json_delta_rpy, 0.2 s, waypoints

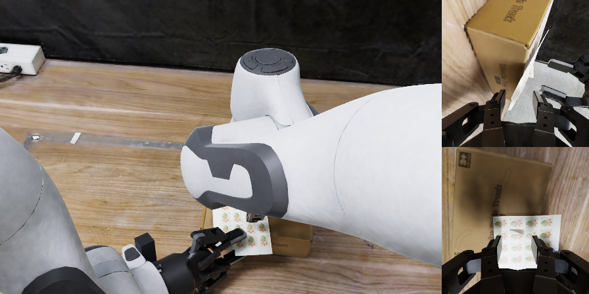R 560 -22 118, 0 0 -100, -99 -15 0, 41. L 495 0 77, 62 -76 -17, 33 5 94, 38. Camera 126 -1 804, 63 5 -77, 10 -100 1

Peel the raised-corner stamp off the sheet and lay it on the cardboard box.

{"right": {"position": {"x": 0.2, "y": 0.0, "z": -6.0}, "rotation": {"roll": 0.2, "pitch": -0.2, "yaw": 0.0}}, "left": {"position": {"x": 2.8, "y": -2.5, "z": -0.3}, "rotation": {"roll": -0.1, "pitch": 0.5, "yaw": 0.0}, "grip": 0.33}}
